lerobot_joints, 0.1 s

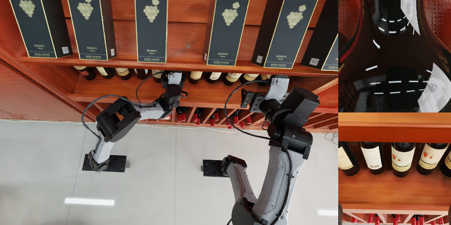R joints -17 52 65 -48 -16 -10, 277 -338 305, 84 3 -55, 3 -100 -1, 98. L joints -49 125 70 52 -52 1, 454 -19 162, 100 5 -3, 5 -100 -5, 70. Camera -10 -14 837, 33 0 -94, 5 -100 1
{"right_j1.pos": -17.5, "right_j2.pos": 51.6, "right_j3.pos": 64.6, "right_j4.pos": -47.6, "right_j5.pos": -16.2, "right_j6.pos": -10.3, "right_grip.pos": 100, "left_j1.pos": -49.1, "left_j2.pos": 124.7, "left_j3.pos": 70.0, "left_j4.pos": 52.2, "left_j5.pos": -51.7, "left_j6.pos": 0.6, "left_grip.pos": 72}

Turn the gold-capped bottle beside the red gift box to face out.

{"right_j1.pos": -17.5, "right_j2.pos": 51.6, "right_j3.pos": 64.6, "right_j4.pos": -47.6, "right_j5.pos": -16.2, "right_j6.pos": -10.3, "right_grip.pos": 100, "left_j1.pos": -46.4, "left_j2.pos": 127.2, "left_j3.pos": 75.9, "left_j4.pos": 51.3, "left_j5.pos": -40.8, "left_j6.pos": 0.2, "left_grip.pos": 51}
